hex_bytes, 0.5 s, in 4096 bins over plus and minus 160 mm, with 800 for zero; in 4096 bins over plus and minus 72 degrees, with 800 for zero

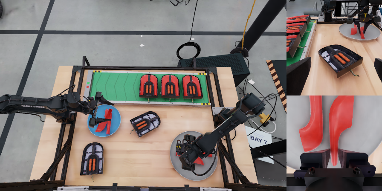R 226 1011 96, -18 98 -9, -20 -13 -97, 18. L -172 848 289, 96 27 -10, -10 1 -99, 79. Camera 1034, 0 91 41, 100 0 0

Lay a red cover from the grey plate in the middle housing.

7F480E78E800800800D51800800800800800800000
